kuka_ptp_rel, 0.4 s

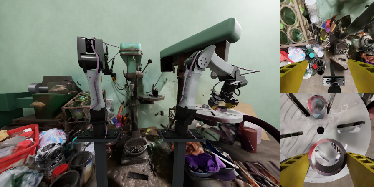R joints -77 98 74 -51 -21 -64, 143 -559 489, 41 -14 -90, -19 -98 7, 79. L joints 13 78 98 -83 5 11, 276 272 680, 46 2 -89, 3 -100 -1, 94. Camera -416 2 655, 99 0 -12, 0 -100 0

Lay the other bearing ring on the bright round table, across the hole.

R: PTP_REL {A1 -0.05, A2 -0.29, A3 -0.66, A4 0.56, A5 -0.09, A6 -0.08}
R: GRIP(55.3)
